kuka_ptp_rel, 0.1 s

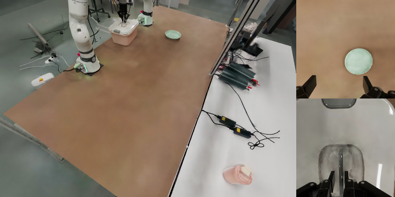R joints 54 16 41 -116 -12 126 3, -33 55 188, -1 -1 -100, 99 14 -1, 22. L joints -3 1 1 -95 -1 91 2, 542 520 420, -8 -3 -100, -6 -100 4, 88. Camera 856 -1156 868, -24 55 -80, 88 47 6

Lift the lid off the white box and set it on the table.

R: PTP_REL {A1 0.14, A2 0.03, A3 -0.18, A4 0.15, A5 -0.08, A6 -0.19, A7 0.06}
R: GRIP(0.0)
